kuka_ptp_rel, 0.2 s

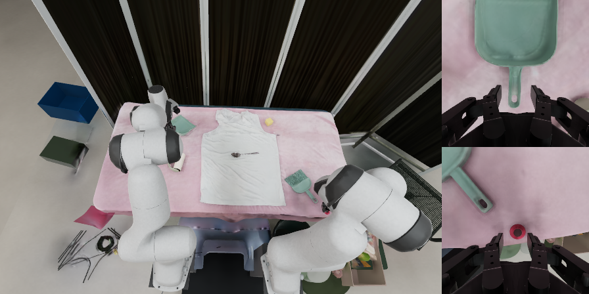R joints 2 3 -46 -165 15 167 -100, 234 -502 40, 1 1 -100, -6 -100 -1, 38. L joints 7 35 5 -103 -4 137 6, 641 374 72, -1 0 -100, -60 -80 0, 45. Camera -89 50 1164, 50 1 -86, 6 -100 2

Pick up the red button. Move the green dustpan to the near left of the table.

R: PTP_REL {A1 -1.92, A2 1.37, A3 3.00, A4 0.66, A5 4.32, A6 0.11, A7 -2.78}
R: GRIP(37.7)
L: PTP_REL {A1 0.02, A2 0.73, A3 -0.05, A4 0.00, A5 -0.09, A6 0.73, A7 0.05}
L: GRIP(45.0)
